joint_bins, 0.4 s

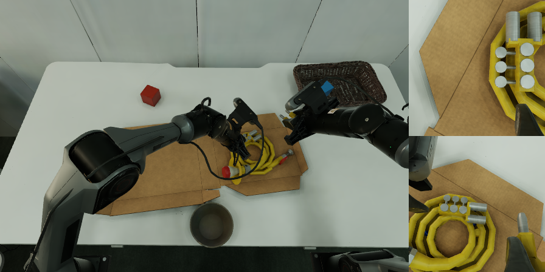R joints 6 80 -46 34 25 -63, 352 -222 200, 56 31 -77, 61 -78 13, 32. L joints -46 127 -89 -10 29 18, 350 -86 85, 24 -40 -89, -83 -56 3, 26. Camera -1 17 750, 49 -1 -87, -2 -100 0

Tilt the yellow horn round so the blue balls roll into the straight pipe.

128 128 127 127 128 129 47 128 134 121 131 127 128 70
